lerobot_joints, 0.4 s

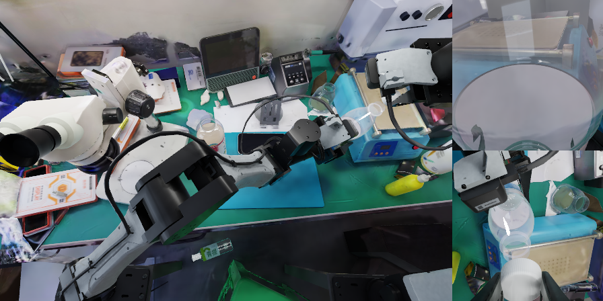R joints 5 101 115 -90 -3 -90, 350 -271 270, 24 6 -97, 96 9 25, 29. L joints -55 145 95 41 8 9, 371 -257 87, 44 -88 -16, -90 -43 -13, 63. Camera 78 31 596, 42 2 -91, 4 -100 -1
{"right_j1.pos": 4.8, "right_j2.pos": 101.0, "right_j3.pos": 115.3, "right_j4.pos": -90.1, "right_j5.pos": -2.5, "right_j6.pos": -90.1, "right_grip.pos": 29, "left_j1.pos": -55.0, "left_j2.pos": 145.2, "left_j3.pos": 95.0, "left_j4.pos": 40.5, "left_j5.pos": 8.4, "left_j6.pos": 9.1, "left_grip.pos": 64}

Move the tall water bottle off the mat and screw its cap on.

{"right_j1.pos": 5.1, "right_j2.pos": 104.4, "right_j3.pos": 115.3, "right_j4.pos": -90.9, "right_j5.pos": -2.7, "right_j6.pos": -89.3, "right_grip.pos": 19, "left_j1.pos": -55.4, "left_j2.pos": 145.0, "left_j3.pos": 94.9, "left_j4.pos": 40.8, "left_j5.pos": 8.9, "left_j6.pos": 8.4, "left_grip.pos": 54}
